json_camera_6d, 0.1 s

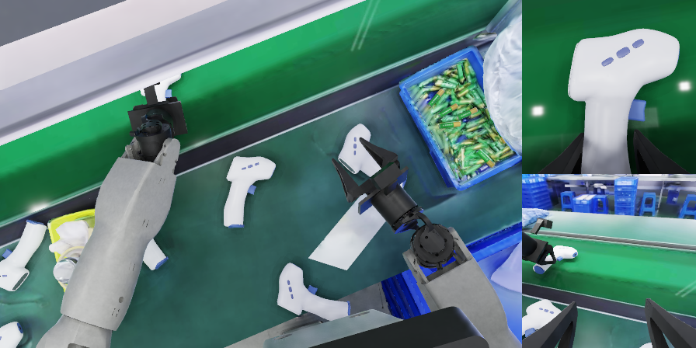R 156 -35 1122, -59 -74 32, 80 -60 9, 58. L -207 -133 1314, -11 -40 91, 98 -20 3, 41. Camera 1303, 0 -14 -99
{"right": {"position": [0.156, -0.035, 1.122], "rotation": [-0.124, -0.303, -0.945, 0.796, -0.599, 0.087], "gripper": 0.058}, "left": {"position": [-0.207, -0.133, 1.314], "rotation": [-0.166, -0.897, -0.409, 0.980, -0.197, 0.034], "gripper": 0.041}}

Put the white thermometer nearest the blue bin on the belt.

{"right": {"position": [0.156, -0.035, 1.122], "rotation": [-0.123, -0.303, -0.945, 0.796, -0.598, 0.088], "gripper": 0.059}, "left": {"position": [-0.204, -0.136, 1.320], "rotation": [-0.162, -0.896, -0.414, 0.982, -0.190, 0.027], "gripper": 0.000}}
